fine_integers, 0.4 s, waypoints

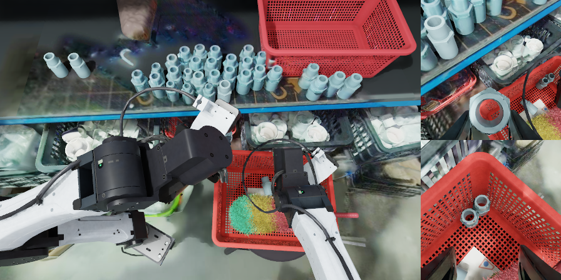R 333 -126 133, 58 -28 -76, -36 -93 6, 50. L 244 96 350, 80 -9 -60, -11 -99 0, 31. Camera 46 10 800, 37 20 -91, 47 -88 0
33285,-12582,13282,27487,-4853,9865,4973,24386,9622,34986,27569,-1472,13842,3059

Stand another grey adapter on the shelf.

38090,-11639,5784,25658,-7458,11889,4412,19615,28207,39869,29344,7194,15223,32
